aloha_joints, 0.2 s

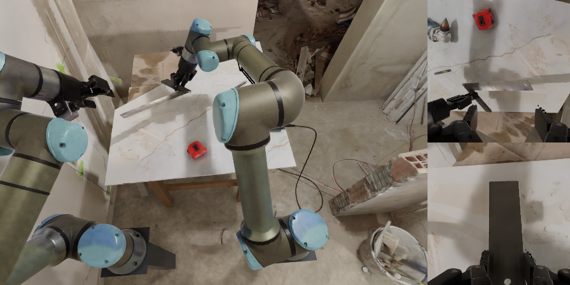R joints 102 -51 70 -111 -66 156, 675 91 140, -5 40 -91, 60 -72 -35, 40. L joints 73 -124 115 -113 -98 -37, 385 282 416, 45 -28 -85, -20 89 -40, 67. Camera -100 -31 961, 49 -2 -87, -7 -100 -2
[1.266, -2.165, 2.012, -1.976, -1.716, -0.639, 0.76, 1.789, -0.893, 1.220, -1.940, -1.155, 2.715, 0.45]

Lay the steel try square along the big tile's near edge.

[1.232, -2.142, 2.142, -2.273, -1.899, -1.006, 0.76, 1.697, -0.867, 1.024, -1.371, -0.986, 2.621, 0.00]
